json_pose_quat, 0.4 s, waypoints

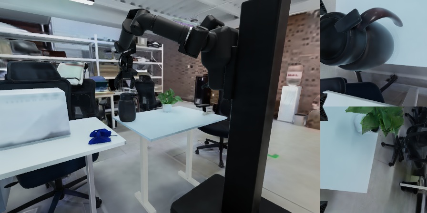R 376 -332 220, 80 21 -56, 26 -96 2, 108. L 546 377 223, 28 2 -96, -5 100 0, 108. Camera -569 879 354, 78 -59 -20, -60 -80 0
{"right": {"position": [0.376, -0.332, 0.220], "rotation": [0.055, -0.876, -0.122, -0.463], "gripper": 0.108}, "left": {"position": [0.546, 0.377, 0.223], "rotation": [0.142, -0.027, 0.990, 0.004], "gripper": 0.108}}

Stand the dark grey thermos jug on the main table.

{"left": {"position": [0.564, 0.351, 0.221], "rotation": [0.148, 0.018, 0.989, -0.002]}}
